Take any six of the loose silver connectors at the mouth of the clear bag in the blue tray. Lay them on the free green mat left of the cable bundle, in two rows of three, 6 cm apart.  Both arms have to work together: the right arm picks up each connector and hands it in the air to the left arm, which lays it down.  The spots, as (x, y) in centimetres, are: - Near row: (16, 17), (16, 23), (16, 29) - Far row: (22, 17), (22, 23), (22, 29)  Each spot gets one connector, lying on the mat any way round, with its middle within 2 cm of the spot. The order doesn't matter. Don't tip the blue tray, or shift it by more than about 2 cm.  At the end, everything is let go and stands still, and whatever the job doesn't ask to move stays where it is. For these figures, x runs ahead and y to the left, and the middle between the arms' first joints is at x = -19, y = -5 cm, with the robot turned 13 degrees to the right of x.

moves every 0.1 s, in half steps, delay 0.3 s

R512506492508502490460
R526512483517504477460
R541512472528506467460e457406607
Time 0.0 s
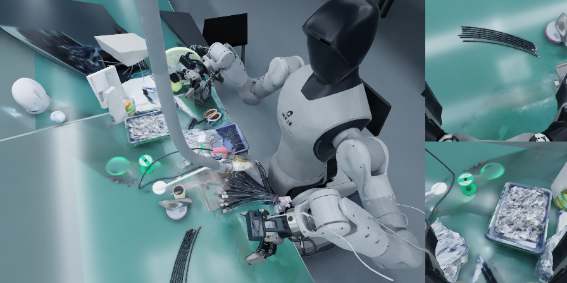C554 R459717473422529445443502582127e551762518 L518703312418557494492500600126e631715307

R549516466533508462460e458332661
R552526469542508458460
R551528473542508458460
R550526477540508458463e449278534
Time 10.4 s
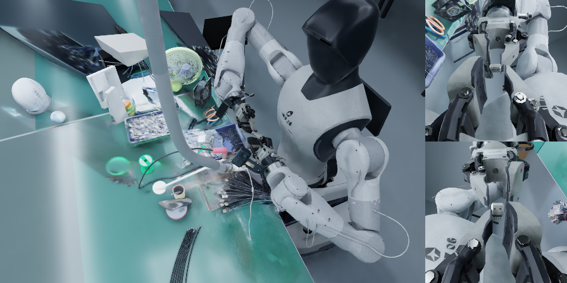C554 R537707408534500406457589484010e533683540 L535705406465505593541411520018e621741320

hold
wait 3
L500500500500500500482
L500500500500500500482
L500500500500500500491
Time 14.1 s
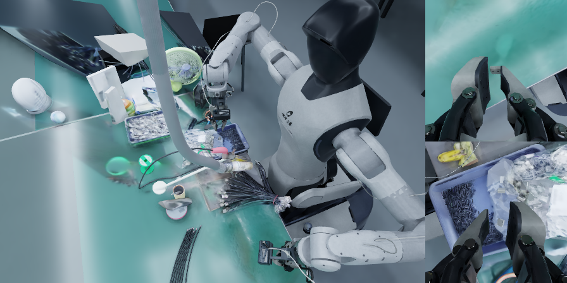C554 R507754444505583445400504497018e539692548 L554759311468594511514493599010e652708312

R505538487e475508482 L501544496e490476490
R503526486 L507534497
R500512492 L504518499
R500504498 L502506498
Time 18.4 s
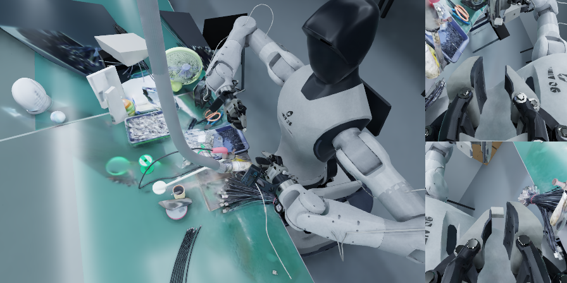C554 R531712415535514408444582491012e536696546 L541707390463515592541414531019e637688306

R515492489496500491490 L500502527508504502500
R509498496 L502504511
Re498510500
Re500510500
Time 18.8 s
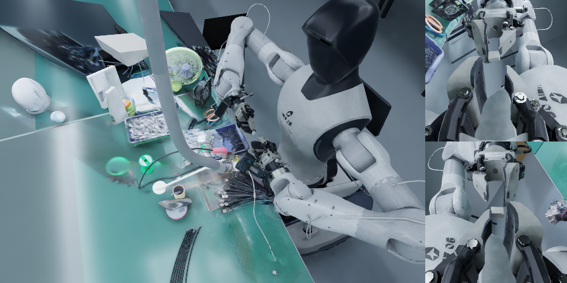C554 R537707408533500406457589485012e533695544 L539706403466501594543411517019e622676305

hold
hold
hold
hold
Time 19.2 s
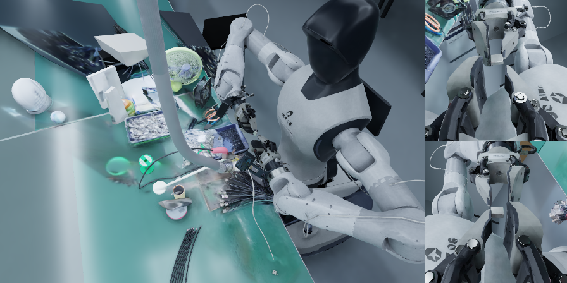C554 R538707408534499406458589484012e533696544 L539706404466500594543411516019e621676305

L500500510
L498502520
L499502520
L500502516
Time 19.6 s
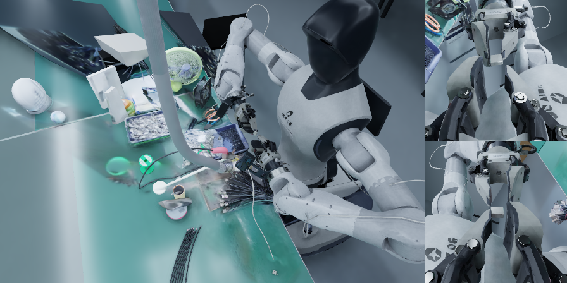C554 R538707408534499406458589484012e533696544 L539706404466500594543411516019e620676305

L500502508498500498481
L503502505498500498481
L502500500500500500489
L502500500500500500489
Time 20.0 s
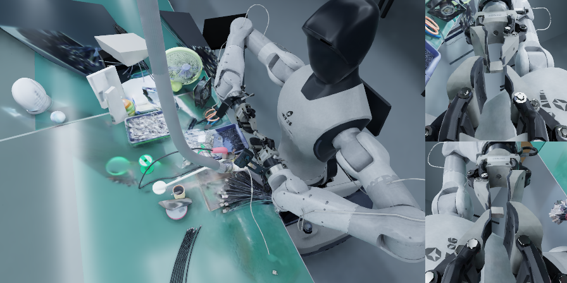C554 R538707408534500406458589484012e533696544 L538706407466500594543411516016e617674305

L502500500500500500489
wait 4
R498500502500500500514
R498500502500500500514
R490500524500500500512 L506506475492500498490
R485500548 L511510449484498496490
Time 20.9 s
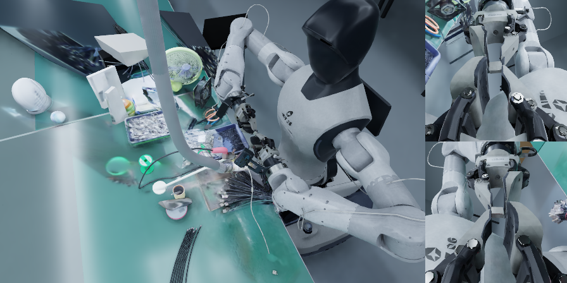C554 R538707408534500406458589484012e533697544 L538706407466500594543411516012e618674305

R465512564515512499492 L510508418478494497490
R454526569531520497492 L514510401472494496490
R460526559538524496495 L513510390470492495490
R466526543542526497500 L511510390470490497490
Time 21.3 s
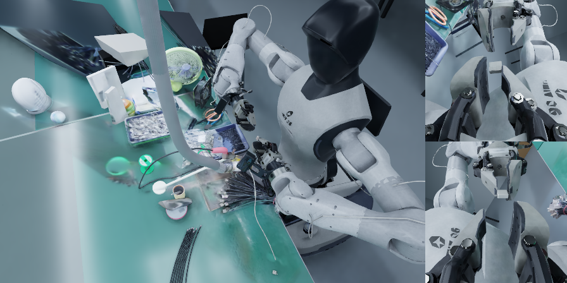C554 R535708414533502406458590487024e538700548 L541709401467510594541412523012e626679305

R471530537544526498500 L508518393467490499490
R469530536543526500500 L509528395466492496490
R469532536546524498500 L508540399464492494490
R469532536546524498500 L504546402462492496490
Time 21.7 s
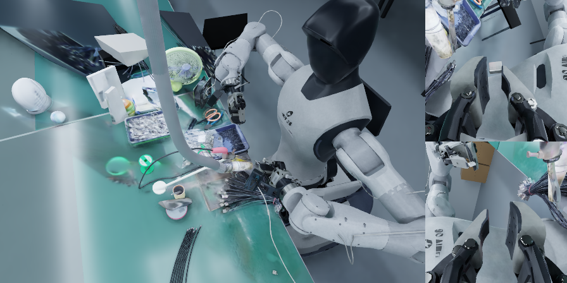C554 R527715425517530406463590522018e550708554 L545714380465533588535418545012e643695307

R468534534546526498500 L504556409461492493490
R468536534546526498500 L503564413459492493490
R472538535546524498500 L502570418459492493490
R472542533546524498500 L503572423459492491490
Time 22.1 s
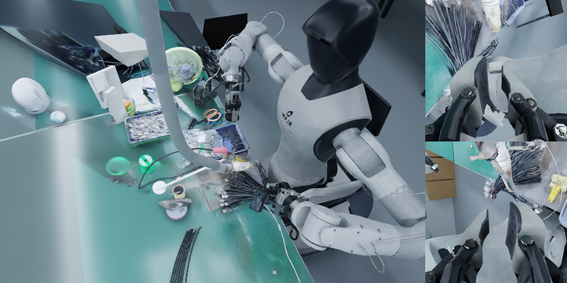C554 R520723433501559419473578557018e549705554 L547724360463557573530432567012e648701309

R475546531546526496500 L505574425459492491490
R471554539550528497500 L503576425459494491490
R468562544554530498500e501324422 L504578427459494489490
R475568539552530497500 L506578428459494489490
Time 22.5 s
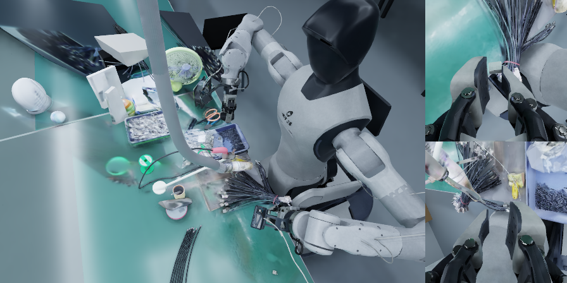C554 R515732439492581442487556582018e543692549 L548738343463579550522455587012e648701309

R485576531550528497500 L508580430459494489490
R492586527550526495500e468396349 L507584434461494489490
R497594524550524495500e470408317 L506578456475498492490
R494598527552526495500 L506570475485500495490
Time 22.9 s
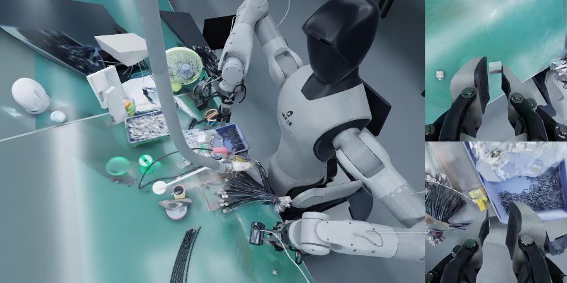C554 R510744446485596476508525596018e540662532 L548754327467592521515484597012e647698309

R495584523536516496500 L504560484493498496490
R492568517519506498500e484496398 L503552495
R495546511506504499500e501494433 L503538497
R497532514 L503528497
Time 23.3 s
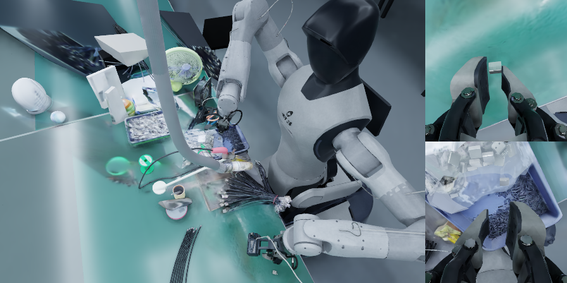C554 R509762450488599511525493596018e534647501 L548768318470595504513500599012e644695307

R500516508 L500514498
R501508506e501498488 L502506498
R502502502e504496491
hold
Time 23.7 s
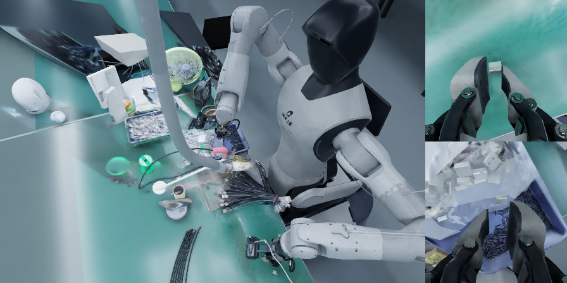C554 R508770451488598515528488595018e532647489 L548775318470595503513500599012e642692306

hold
hold
R499508504 L500502498500500500514
R496518507 L500502498500500500508
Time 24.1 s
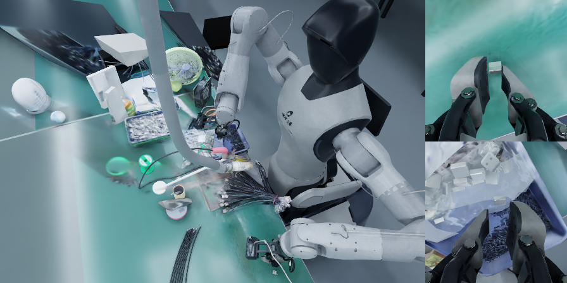C554 R508771451488598516528488595018e532647488 L548775318471596503513501599012e641692306

R498524510 L500500498500500500506
R498524508e500502471 L500496500
R499518504e505496468 L500490500
R497512505 L498482500
R497506503 L496476501
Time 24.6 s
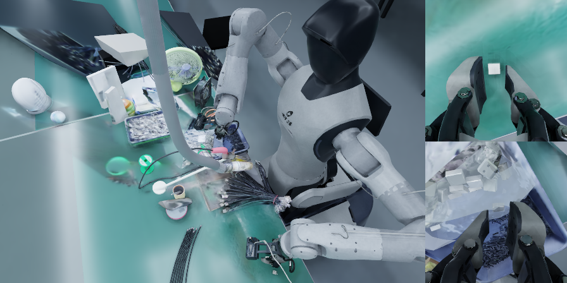C554 R508774452488598516528488595018e531648487 L548775318471596503513501599020e642692306

R500504502 L495476503
R500502500500500500483 L495476503
R500502500500500500483e508496481 L495476503
R500502500500500500490e508496483 L495484503
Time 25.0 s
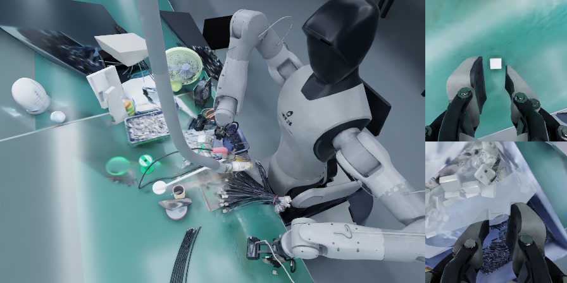C554 R507776453488598516528488595018e532648483 L549773317472596503512501599020e643693307

R500502502500500500490 L495492503
R500502500500500498490 L498496502
L498496502
L498496502
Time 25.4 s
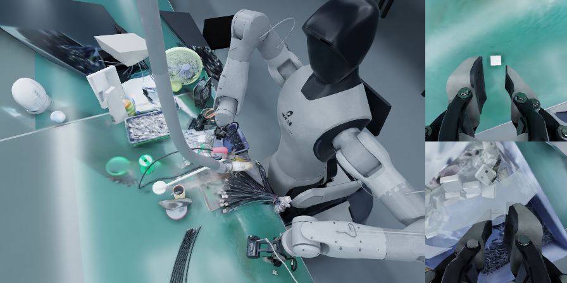C554 R507776453488598516528488595011e533647482 L548770317471596503512501599020e643694307

L498496502
hold
hold
hold
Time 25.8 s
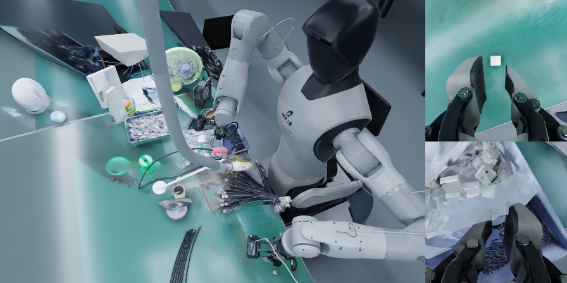C554 R507776453488598516528488595011e533647482 L548769317471596503512501599020e643694307

hold
R503482497 L500482518510502500500
R505462495 L500462535520502502500
R504430482485492503490 L495440548527504508500
R506410473472484504490e566458589 L495428560535504510500
R505402470460478505490e573468621 L492422564537504510500
R503404470453474508490 L492422562535504510500
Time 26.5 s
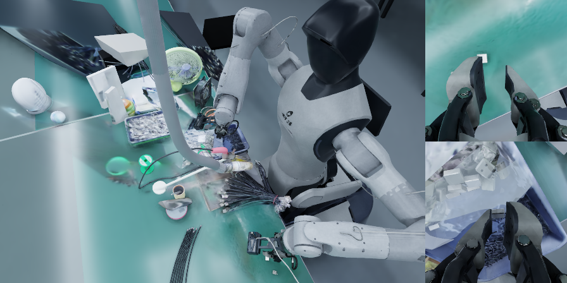C554 R508771452489598515526488596011e536645485 L549764323471595514514490599020e645696308

R507408471450476505490 L494422562535506510500
R509412469450474505490 L496422565537506510500
R514418466450474505490 L496424563537504508500
R519422463450474505490 L496424563537504508500
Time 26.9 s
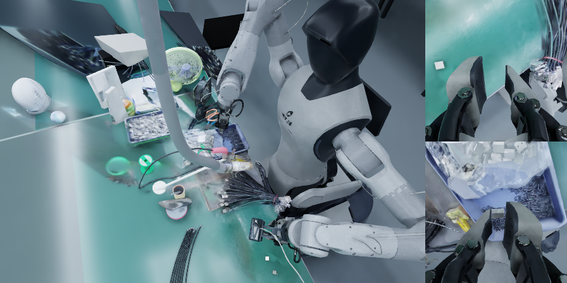C554 R509753446486598485510517598011e548641508 L548749337466585539519465592020e648699309

R523430460450474505490e521572599 L496426565535504508500
R528434459450474505490e511578589 L495428567535504510500
R535440453450474503490 L494432570537506508500
R538444451452474504490 L493436574537506508500
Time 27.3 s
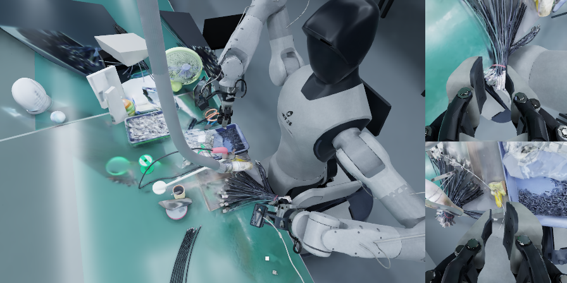C554 R512737439489585449490550586011e556650531 L548733351463569563525442578020e648701309

R542450452452472505490 L490446580536506506500
R544454450452472505490 L491452586536506506500
R548458449452472504490 L490464590534506506500
R549460447452472502490e450568511 L487472595534506506500
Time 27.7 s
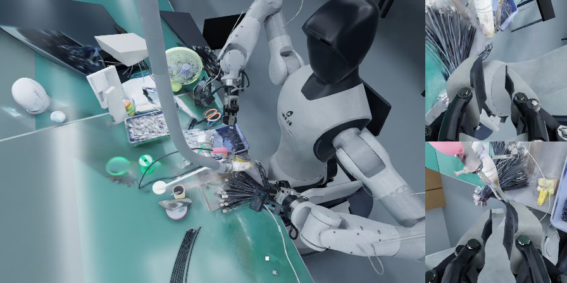C554 R519725429499562421473575560011e556664544 L546718366462546580532426559020e647700309

R551460446452472502490e442554495 L486482597532508503500
R549458447451472501490 L488492600530508503500
R541466454458474503490 L488498588527506500500
R534476460467478503490 L493502576523506499500
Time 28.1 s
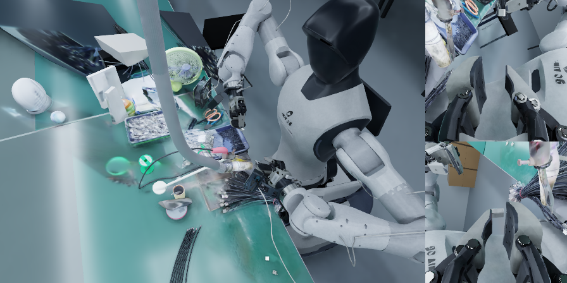C554 R528715419515532406461589524011e548676548 L542709384462522590539416537020e641693307

R525484471477484501490 L494504554515504499500
R519492480484490498490 L497504538509504498500
R508496490492496500490 L498502518
L501504506
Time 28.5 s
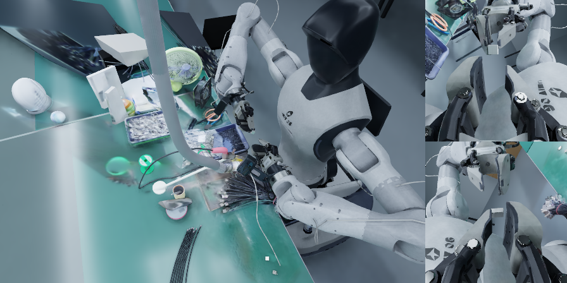C554 R536708410531504405457590490011e537678542 L539706400465503594543412519020e626677305

hold
hold
hold
hold
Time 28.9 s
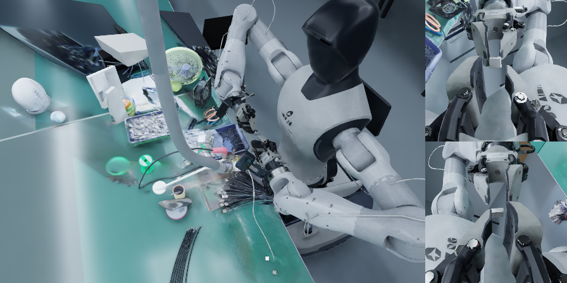C554 R538707408534499406458589484011e533677538 L539706403466501594542411516020e620674305

L501506513
L503508523
L503506523
L498504516
L498502508500500500480
L502502502500500500480
L500502500500500500489
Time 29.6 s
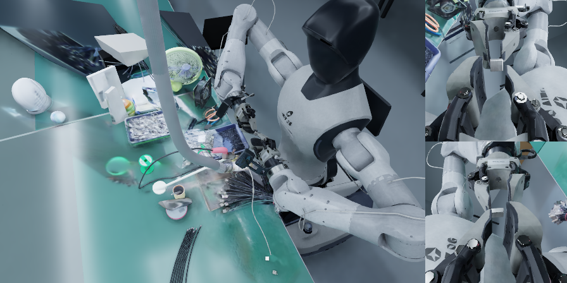C554 R538707408534499406458589484011e533677538 L539707407466501594543411516020e617673305

L500502500500500500489
L500502500500500500489
hold
hold
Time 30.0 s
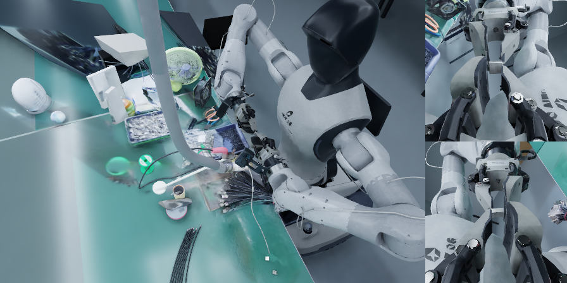C554 R537707408533500406457589484011e533677538 L539707408466500594543411516012e616673306

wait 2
R500500502500500500515
R500500502500500500515
R491500523500500500512 L507504469490498498490
R484500545 L512508439482498496490
R463514565513506505492 L512504402474494496490
R452528575526512512492 L515510380468492495490
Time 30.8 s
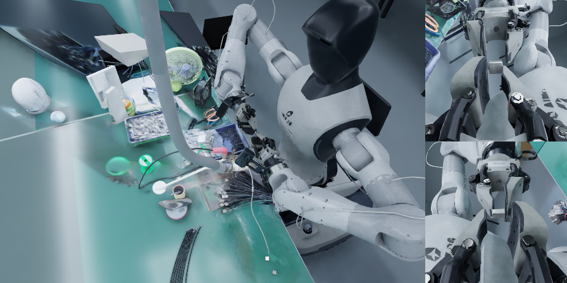C554 R538707409534499406458589484023e535679540 L539708407467502594542411517012e619675305

R446534566532516520495e565630558 L511510371466488496490
R449534552536518521500e539658529 L508518373464490498490
R453532545538518521500 L503532380458490497490
R453534547538518523500 L499550385452490495490
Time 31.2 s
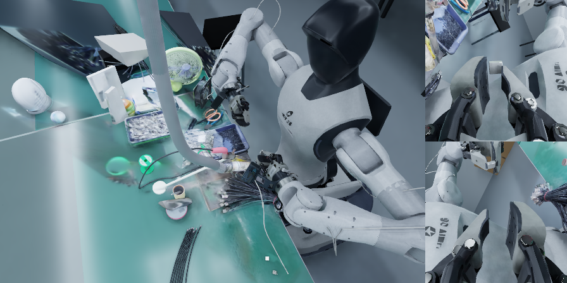C554 R531713422530516406452588499018e545691550 L544713388466525591536415537012e638689306

R456542548542518524500e503534497 L496564401450490493490
R459544546542518522500e498506498 L494576410451490491490
R461548545540516521500 L493584423451492491490
R461556546545516520500 L491588430451492489490
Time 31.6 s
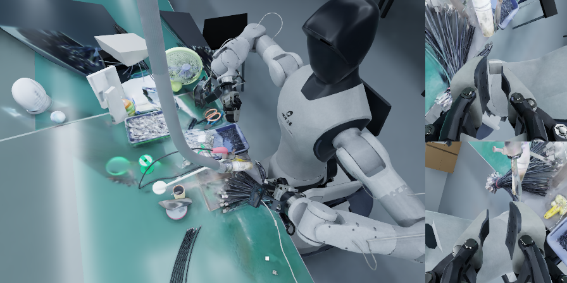C554 R521722432513547413441575531018e550709554 L546723364463555575530431566012e646700308

R463562547545516520500 L490592434451492489490
R464570549545516520500 L493596439451494489490
R462584549545516518500 L495598439452494487490
R456592548545516518500 L495598439450494487490
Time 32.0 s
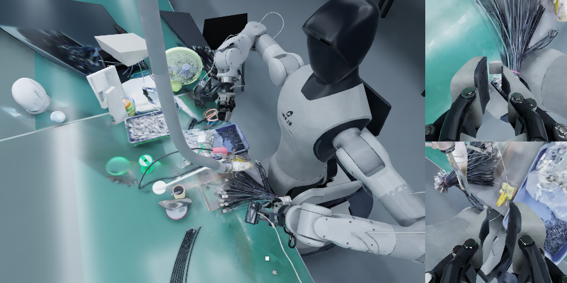C554 R512733442493572431437551559018e549705554 L543741347463581546521459589012e644696307

R457606546547516517500e459416464 L496596452459496489490
R461616545545516516500e437428445 L502594466472498489490
R485596523529508509500 L504578480487498493490
R504574511516502502500 L504562491497498495490
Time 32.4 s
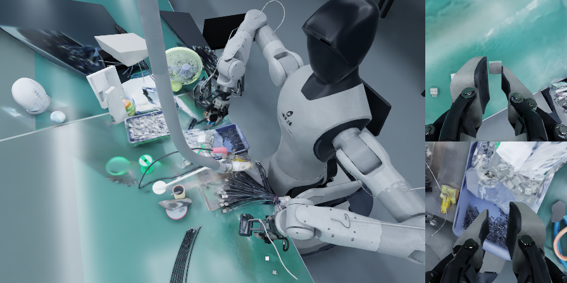C554 R501749451473586458441520578018e546691551 L540760334467594513514492599012e636686305

R510546502 L501544496e469482499
R512532501 L503532497e475486501
R508514502 L503516497
R504506501 L502506498
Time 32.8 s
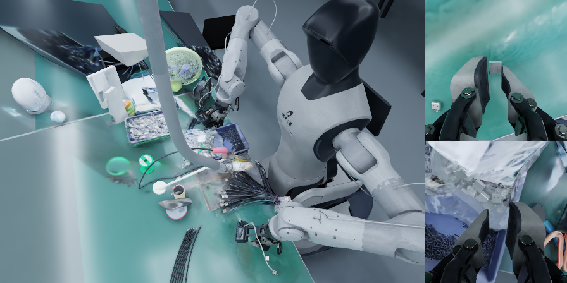C554 R497765455465590475445502584018e537682543 L540774330470595504513500599012e626680304

hold
hold
hold
hold
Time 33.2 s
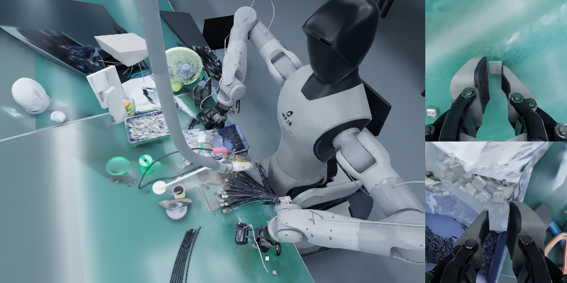C554 R498768455465590476445501583018e536683543 L540777330471596504513500599012e623678304

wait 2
R498508500 L500500498500500500514
R495518497498498500500 L500500500500500500508
R493522496 L500498500500500500506
R492522498 L498496500
R494516499 L500490500
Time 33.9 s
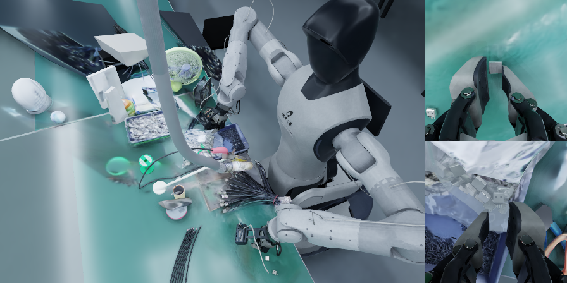C554 R498769455465590475444501583018e535683542 L540777330471596504513500599017e623678304

R495510497 L500482500
R497506497 L498478502
R498504502 L497478503
R498502502500500500483 L497478503
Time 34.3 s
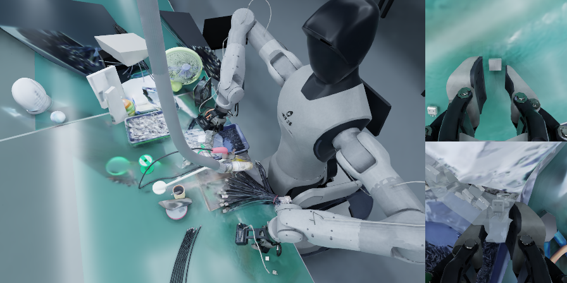C554 R497772454465590475444502583017e533684541 L541776330472596503512500599020e624678304

R498502502500500500483e499486494 L497476503
R498502502500500500491e499486494 L497484503
R497500503500500500491 L497492503
R498500502500502500491 L499498504
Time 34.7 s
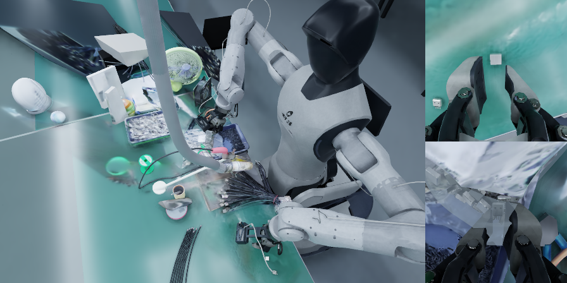C554 R497773454466590474444502583010e533683540 L541772330472596503512500599020e626679304

L500498502
hold
hold
hold
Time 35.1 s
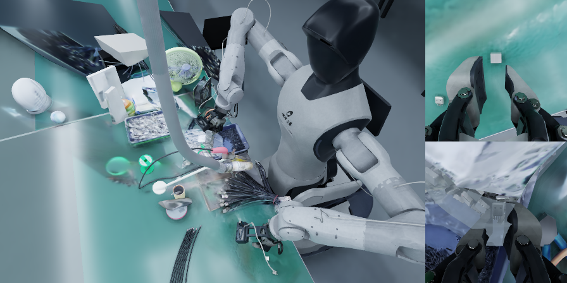C554 R497773454465590475444502583010e533682540 L541771330472596503512500599020e627679304

hold
hold
R507482506 L500476516512502503500
R512466509 L505452534523504505500
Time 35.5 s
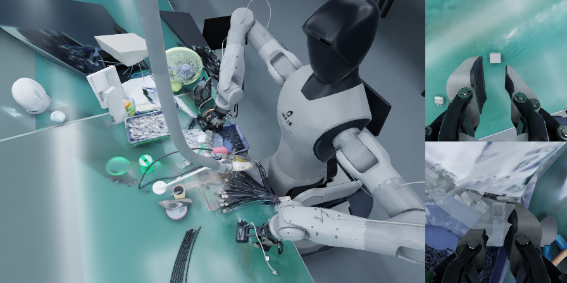C554 R497773454465590475444502583010e533682540 L541771330472596504512500599020e628680305

R515434495489494495491 L504422548537504510500
R517412481477490491491 L503406558544506512500
R525394463464488488491 L500398562546506514500
R538388451456486484491 L503398560546504514500
R539390443453484481491 L505398559546504513500
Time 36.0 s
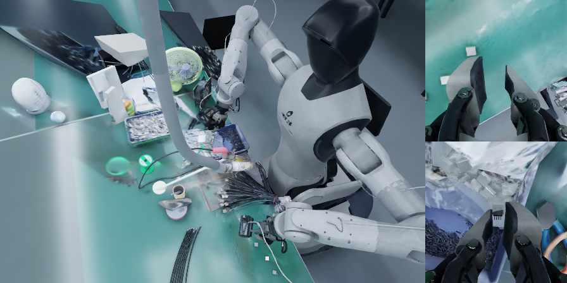C554 R500765454470591470442508581010e538683545 L543760338470592524516480597020e636687305

R534396442453484481491e515574516 L505400559546506513500
R534406442453484481491e506554508 L505402561546506513500
R540416439453484479491 L504406562547504511500
R545428438453484479491 L501414570547506511500
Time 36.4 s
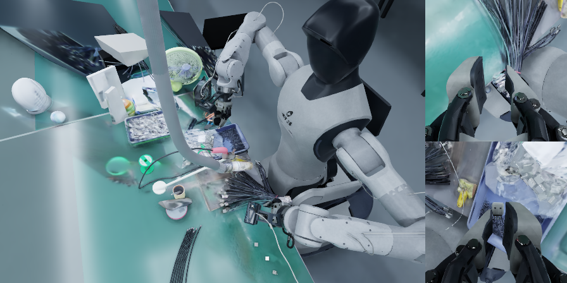C554 R508744444487580442437539568010e547695552 L544739352465576555523450584020e644698308

R547436439455484480491 L498420580547506511500
R553444438456484478491 L495436593545506508500
R555450437458484478491 L492448601543508508500
R560454436458482478491 L490466608539508507500
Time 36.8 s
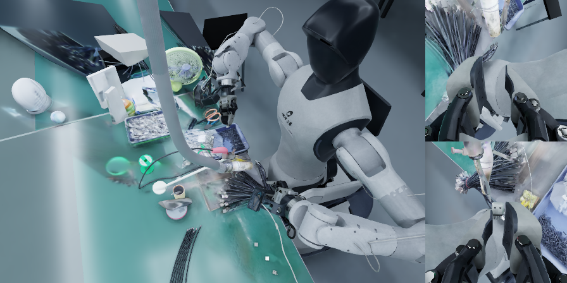C554 R518726431506556418438567541010e547700553 L545720366462549578531427561020e645701308

R562458436460482479491 L485482611536508504500e424356483
R554464444466484480491 L487494602531508501500
R550470452469484481491e448474459 L489504586523506497500
R537480463478488487491e458490468 L494506564517506498500
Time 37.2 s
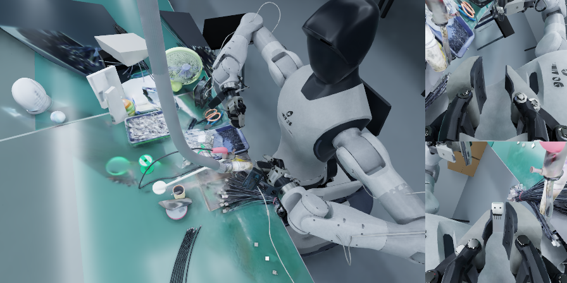C554 R528714418523524406447584508010e543694550 L542708386462518591541415534020e639692306

R524488475486492491491 L500504547513506499500
R511494488493496496491 L499504522506502499500
R505500495 L500506508
hold
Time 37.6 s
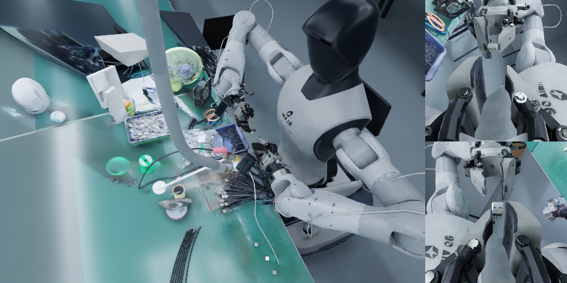C554 R537707409533502406456589486010e534688543 L539706402466502594543412518020e621670306

Le505508497
Le505508497
hold
hold
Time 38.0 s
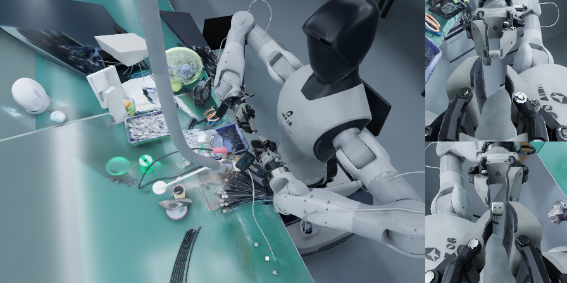C554 R537707408534499406457589484010e533687542 L539706404467500594543411516020e618669307

hold
L490498506
L480496514
L484496517
L493498515
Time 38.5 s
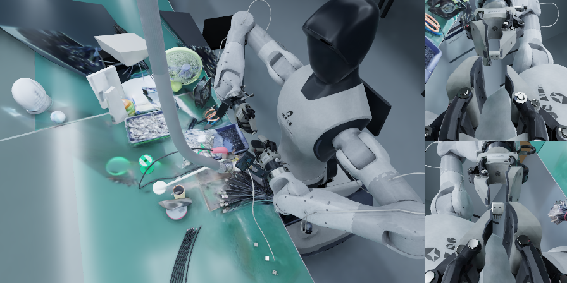C554 R537707408534499406457589484010e533688542 L539706404466500594543411516020e618670307

L498498508500500500480e497510497
L500500502500500500480e503514495
L500500500502500500491
L500500500500500500491
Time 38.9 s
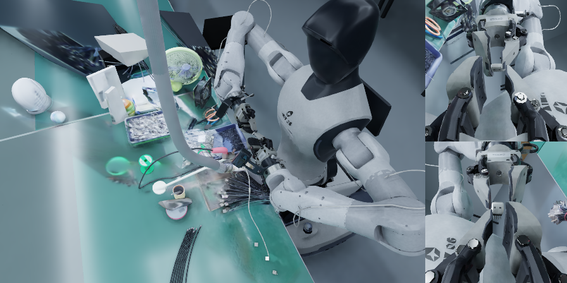C554 R537707408534499406457589484010e533688542 L536706407466501594543411516015e613668307

L500500500500500498491
hold
hold
hold
